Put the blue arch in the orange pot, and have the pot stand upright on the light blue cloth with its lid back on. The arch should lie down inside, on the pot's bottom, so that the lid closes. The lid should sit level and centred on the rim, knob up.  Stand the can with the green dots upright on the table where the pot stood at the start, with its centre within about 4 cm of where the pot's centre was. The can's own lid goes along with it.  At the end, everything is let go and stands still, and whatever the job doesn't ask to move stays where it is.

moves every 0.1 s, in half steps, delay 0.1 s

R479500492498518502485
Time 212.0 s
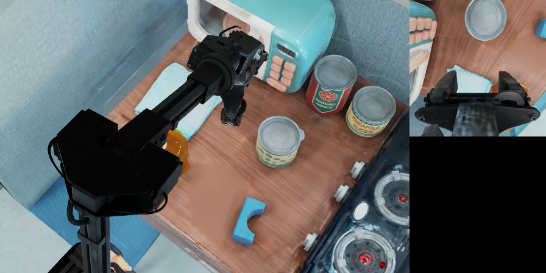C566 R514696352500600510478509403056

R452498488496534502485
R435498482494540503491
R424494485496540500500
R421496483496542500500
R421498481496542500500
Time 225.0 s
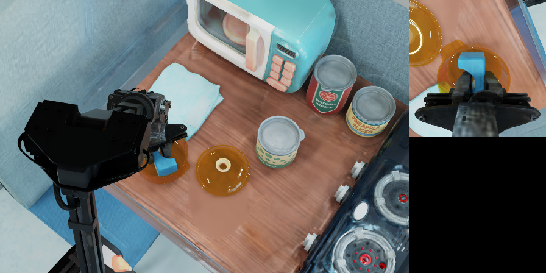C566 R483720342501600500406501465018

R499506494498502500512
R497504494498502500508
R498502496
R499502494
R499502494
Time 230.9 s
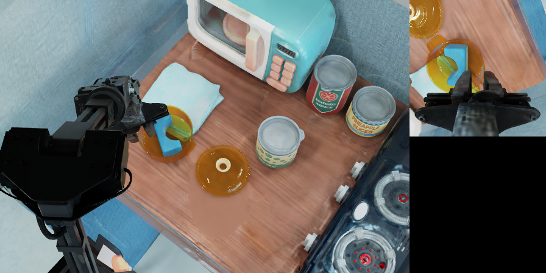C566 R477711347510599514407514465018

R495508495
R496504497
R496504497
R496502498
R496502497
R498502496
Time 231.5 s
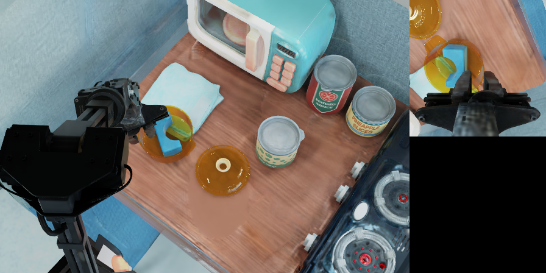C566 R477712347510599513407514465018

hold
hold
hold
R498512498498500500500
R498524500
R498532498
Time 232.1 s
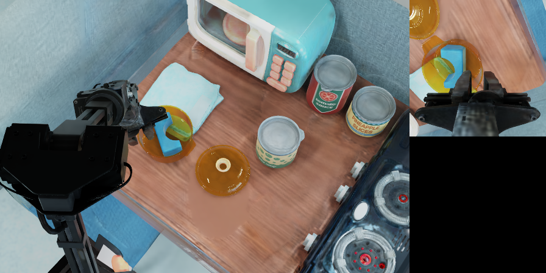C566 R477715347510599513408514465018

R498530496
R498522496
R500514496
R500506498498498500481
R500504500498498500481
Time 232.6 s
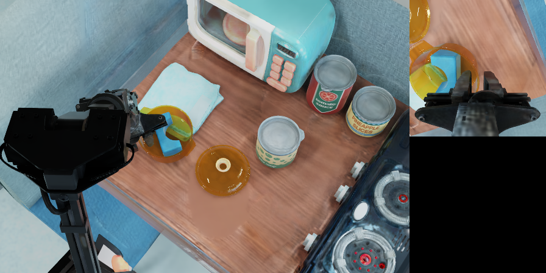C566 R476719346510599512408514464007

R500500500500500500493
hold
hold
hold
R502474502
R504448502498504502496
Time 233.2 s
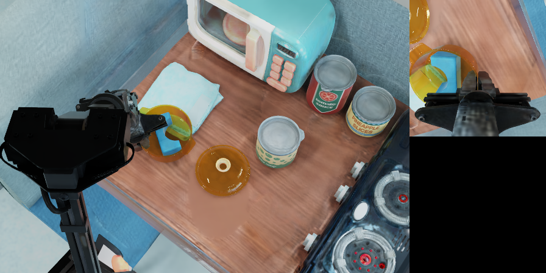C566 R476719346510599512408514464004

R514450529494504503496
R524456562496504502496
R524470566496504502496
R527494553492504503496
R526508549492504503496
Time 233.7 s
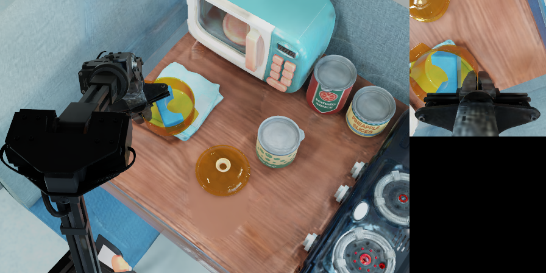C566 R478711355508599506409510461004

R522510546494504503496
R518508534494504503496
R513512523
R512516513
R509514507
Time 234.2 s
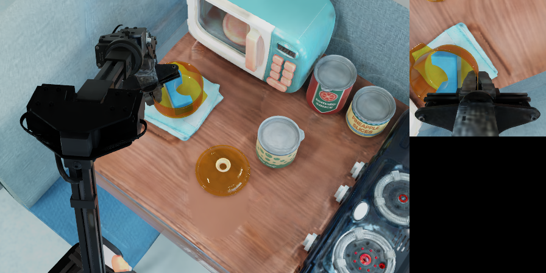C566 R481714363507600501408507461004

R507510507
R509508511
R510508513
R509508511
R509506507504504500496
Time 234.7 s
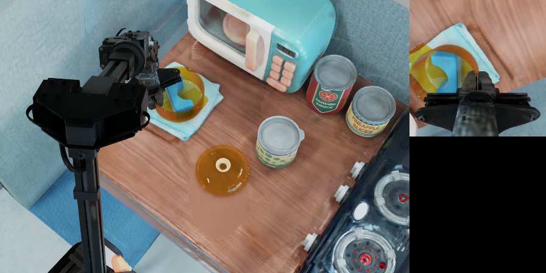C566 R481718364507600500408507461004

R509504505
R508502503
R506500501
R508500503
R508502503
R506502501
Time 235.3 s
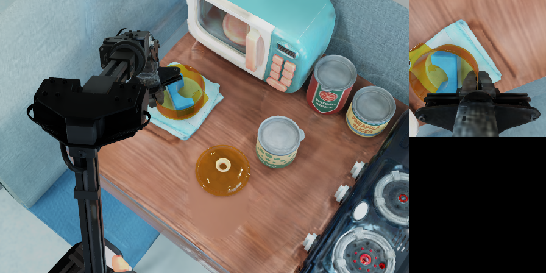C566 R481718365507600502408507461004

R504502500
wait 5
R500500500500500500515
R500500500500500500515
R500500500500500500511
R498494502
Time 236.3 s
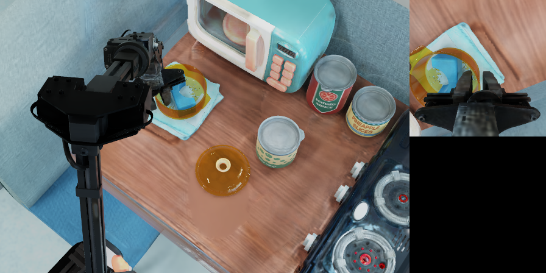C566 R482719365507600501408507462017

R498494504
R498496502
hold
R498472502502502502500
R498446500
R518436482500512502500
R536438463500522504500
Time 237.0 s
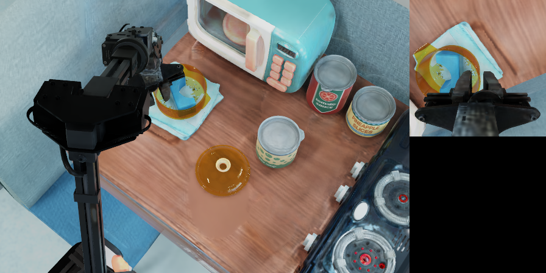C566 R482714365506600502407507464017

R559462441500530504524
R571482423498536504524
R573494419498538504513
R573496423500538504500
R570506425501536506500
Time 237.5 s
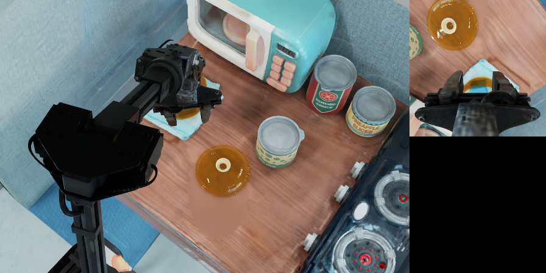C566 R498707348503600500400503494040

R564516430498532504500
R546530448498524502500
R526542465498514502500
R510538481497506504500
R499534488495502505500
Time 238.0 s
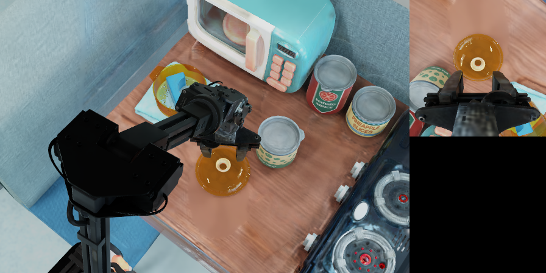C566 R509712338502600502401501512040

R497518494
R497508494
R497504494
R498504496
R498504496
R498502496
hold
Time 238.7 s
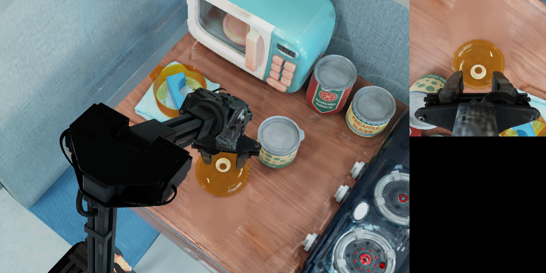C566 R509715337500600500401500512040

hold
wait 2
R498512502
R494522503500498500500
R494528501
R490530499498496500500
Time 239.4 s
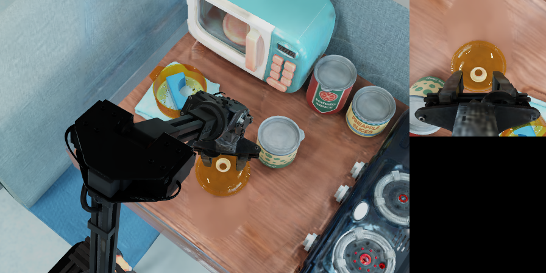C566 R509717337501600500401501513040

R492522499
R496514498
R496506502500498500469
R496502502500498500469
R496500500500498500481
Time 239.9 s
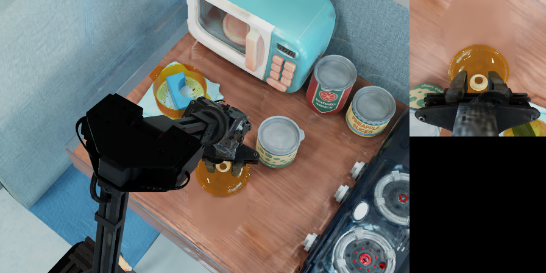C566 R509721337501600500401501513023

R496500500500498500488
R496500502500498500488
R496500502500498500488
R498472502
R498446500
R496422502
R499406508500498498490
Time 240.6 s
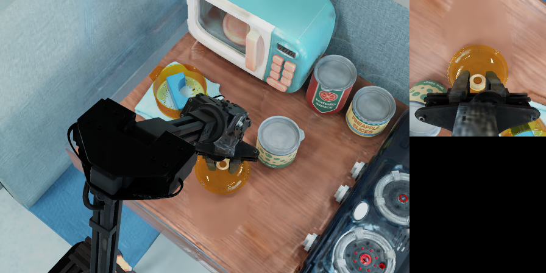C566 R508714336499600499401499512023

R484418536
R472430566
R462460573500498496490
R462480571
R465490565
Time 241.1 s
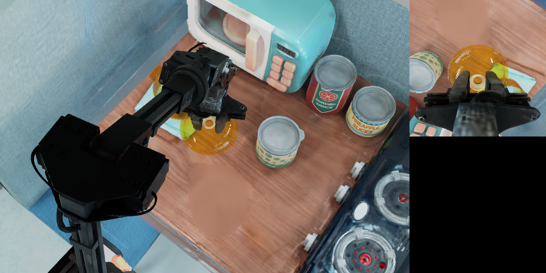C566 R501700350500600501401500514023

R465502561
R465504561
R470506554
R477512543
R482514534
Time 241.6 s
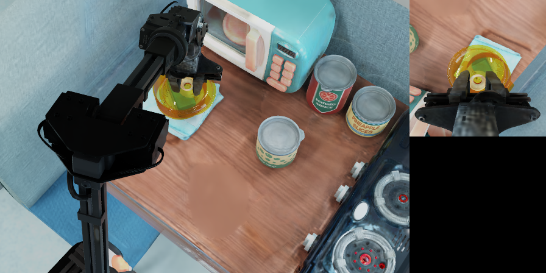C566 R494702363500600500401500513023

R485514528
R488512522
R493504513
R497508504
R500508502500500498490
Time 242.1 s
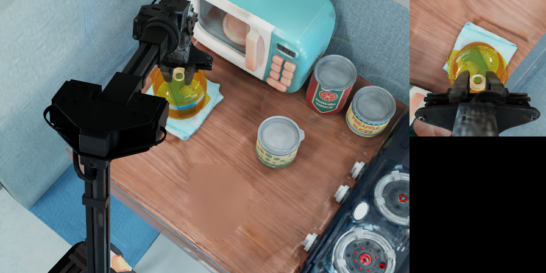C566 R491705368499600500401499512023

R500512504
R500512504
R500512504
R498512504
R500506504
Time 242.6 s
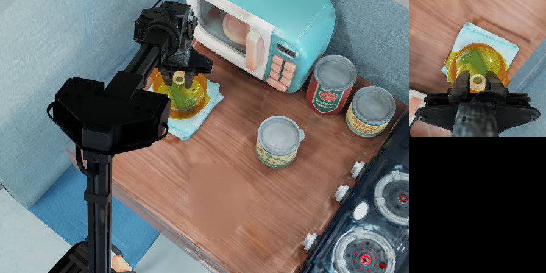C566 R491708369499600499401499512023

hold
hold
hold
hold
hold
R500504500
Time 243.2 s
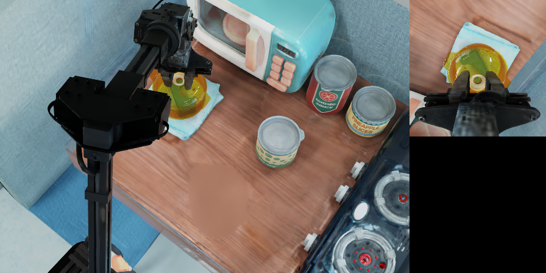C566 R491709368500600499401500512023

R500512500
R500512500
R500510498
R500506502
R501504506
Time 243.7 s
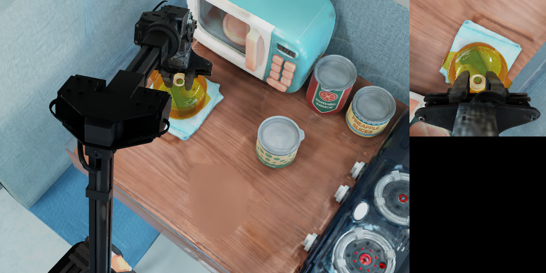C566 R491711369500600499401500512023

R501504506
R503504508
R502504504500502500516
R500502500500500500516
R500502498500500500511
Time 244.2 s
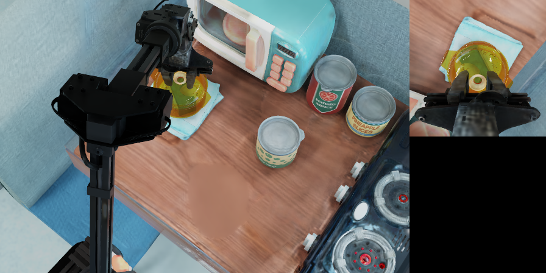C566 R491711370500600500401500513030

hold
hold
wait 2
R503470494
R507440487498502502500
R538438467
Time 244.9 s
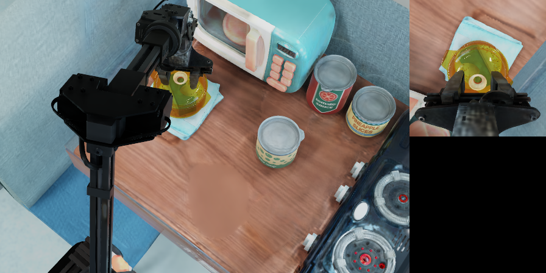C566 R491710370500600499401500513036

R571442451
R595466434502504500487
R610484428502508500487
R604496429500508502492
R597502436504508502500
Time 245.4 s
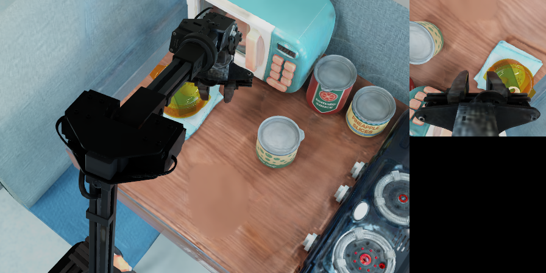C566 R508701357501600499400501509025

R578520448504508500500
R561534456500508500500
R529534476
R508534487
R501520494
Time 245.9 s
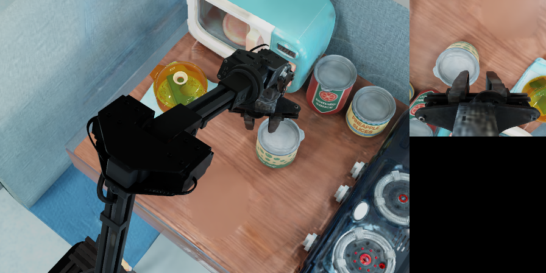C566 R522706348502600500401502512024

R502506496
hold
hold
hold
hold
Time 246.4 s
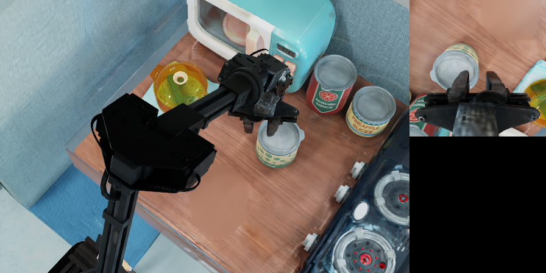C566 R522708348501600500401501512024

hold
hold
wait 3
R500510500
R502522498
R502528498
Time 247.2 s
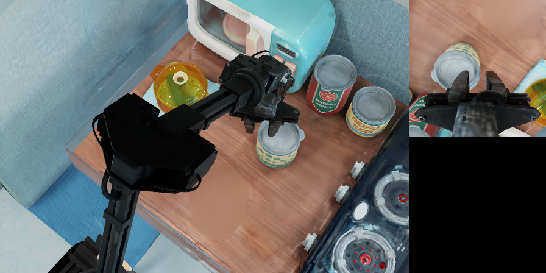C566 R523710348501600501401501512024

R502526496
R500518498
R498512500
R500506500500500502476
R498502500500500502476
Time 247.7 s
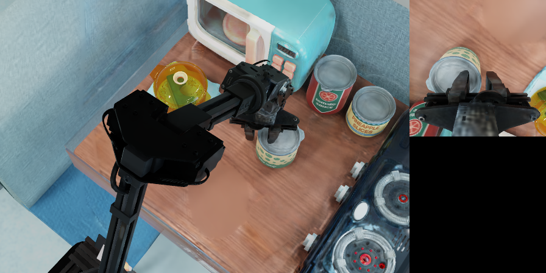C566 R523714347501600501401501512018

R500502500500500500489
R498502500498500500492
R498500500500500500492
R500500500500500500492
R490470501
R480442500498498500492
R454446500
R438458501
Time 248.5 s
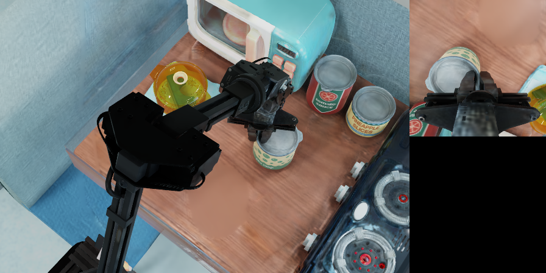C566 R521710346499600500401499514008

R423470499500494498492
R422480501500492498492
R422488501502494498492
R422490501
R446490502502494498492
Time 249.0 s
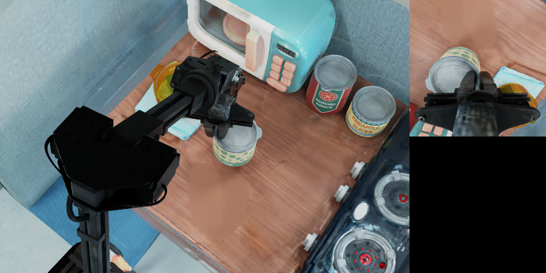C566 R502705345498600498401499515008

R444492503502494498492
R434494500
R423494499504494498492
R446494502504494498492
R450500502502494498492
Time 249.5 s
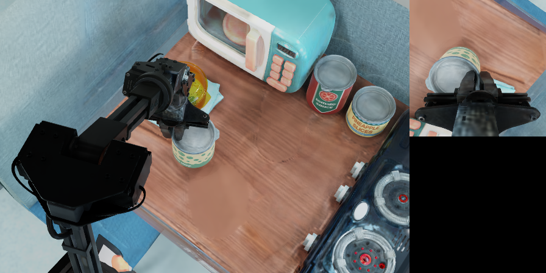C566 R489705345499600499401499515008

R446504500
R441506499502494498492
R458504501504494498492
R476510501
R486518500
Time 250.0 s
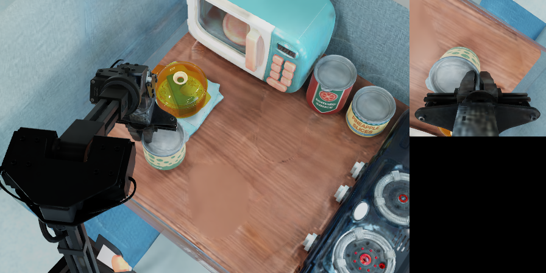C566 R478707345500600500401500514008

R488518497498496500492
R490516499
R490514499
R490514499
R492510499
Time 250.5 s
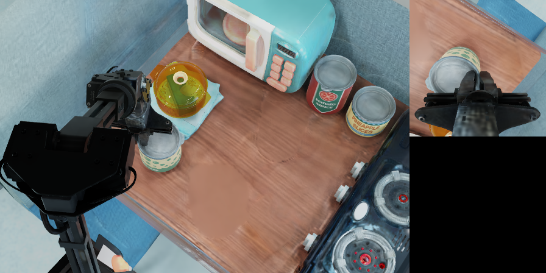C566 R476711345500600501401500513008

R494510501
R494512501
R494508501
R494502499
R494500499
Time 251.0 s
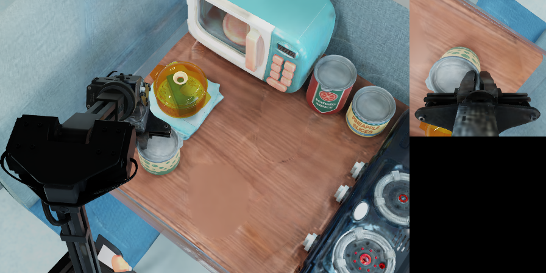C566 R476713345500600500401500513008

R494498501
R496498500
R496498500
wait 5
R500500500500500500516
R500500500500500500516
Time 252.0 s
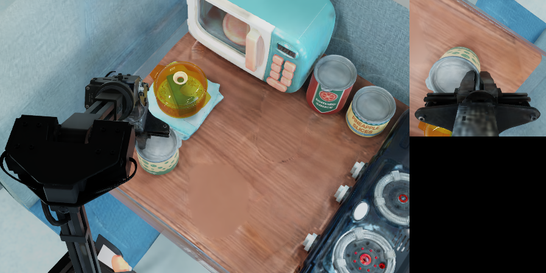C566 R475713345500600500401500513009

R500500500500500500512
hold
hold
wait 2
R502480500
R504460500
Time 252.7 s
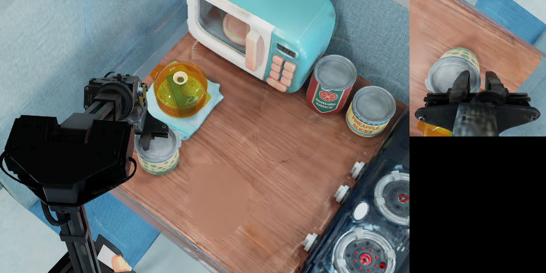C566 R475713344500600500401500512022

R505442505
R506432513
R507438521500500500532
R509446527502500500532
R506470517502500500520
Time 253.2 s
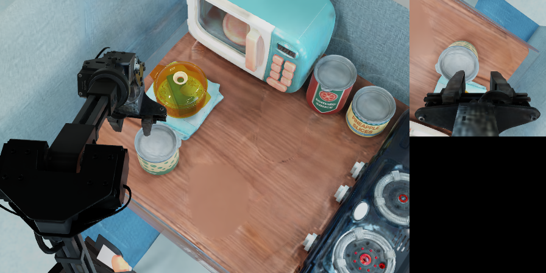C566 R475700347499600498401499512051

R505488505
R502494502
R502496502
R502494502
R502494502
R504496500
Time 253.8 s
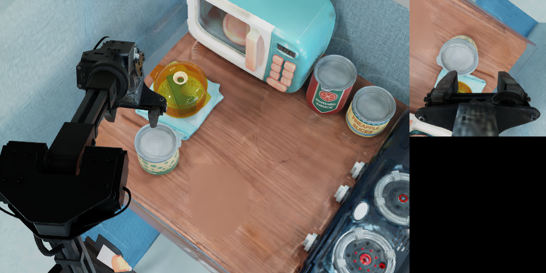C566 R475699348499600499401499512055

hold
hold
hold
hold
hold
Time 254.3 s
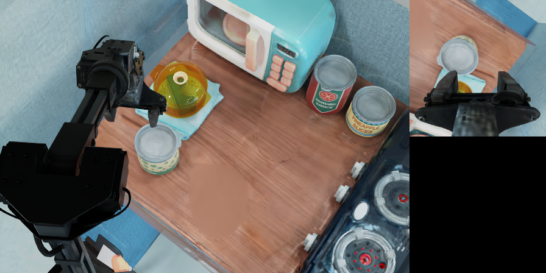C566 R475699348499600499401499512055

hold
hold
hold
hold
hold
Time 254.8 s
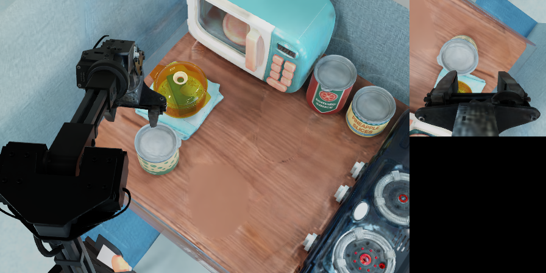C566 R475698348499600499401499512055

hold
hold
hold
hold
hold
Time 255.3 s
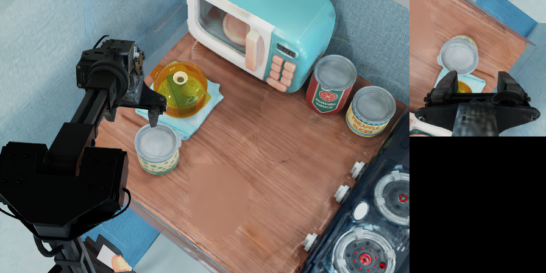C566 R475698348499600499401499512055

done
